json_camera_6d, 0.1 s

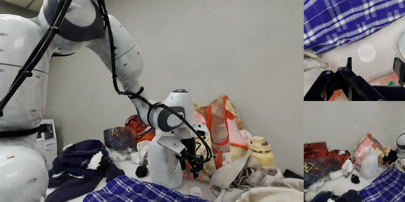R 157 297 689, 15 97 20, -52 -10 85, 68. Camera 440, -6 -100 -2
{"arm": {"position": [0.157, 0.297, 0.689], "rotation": [-0.841, 0.233, -0.488, -0.520, -0.098, 0.849], "gripper": 0.068}}

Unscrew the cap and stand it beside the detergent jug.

{"arm": {"position": [0.158, 0.298, 0.690], "rotation": [-0.841, 0.232, -0.489, -0.521, -0.097, 0.848], "gripper": 0.068}}
